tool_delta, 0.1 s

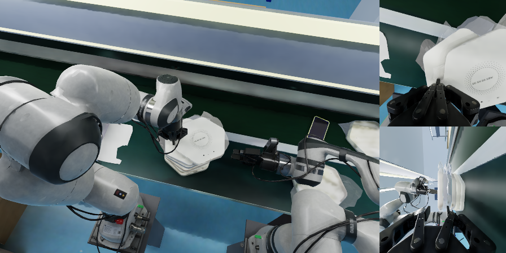R 195 889 389, -97 -1 23, -1 100 -1, 50. L -72 885 447, 0 99 -16, 100 0 0, 0. Camera 1003, 0 86 51, 100 0 0

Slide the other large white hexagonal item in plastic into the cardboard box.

R500500500500500500501 L501509494500501500500
